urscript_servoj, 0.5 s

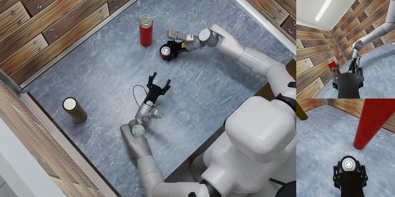R joints 24 34 -26 -76 19 34 34, 558 -213 27, 57 48 -67, 64 -77 -1, 68. L joints -24 19 43 -63 -19 -52 -35, 443 -51 159, 24 -91 34, -79 -39 -47, 69. Camera 137 357 1508, 20 -21 -96, -72 -69 0
servoj([0.4274, 0.5914, -0.4621, -1.3348, 0.3392, 0.5974, 0.5871]) # right
rq_move(7) # right
servoj([-0.4121, 0.3339, 0.7448, -1.1028, -0.3361, -0.9140, -0.6173]) # left
rq_move(4) # left

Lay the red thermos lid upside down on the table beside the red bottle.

servoj([0.4260, 0.5855, -0.4653, -1.3159, 0.3345, 0.5780, 0.5845]) # right
rq_move(154) # right
servoj([-0.4116, 0.3336, 0.7434, -1.1028, -0.3361, -0.9139, -0.6173]) # left
rq_move(0) # left
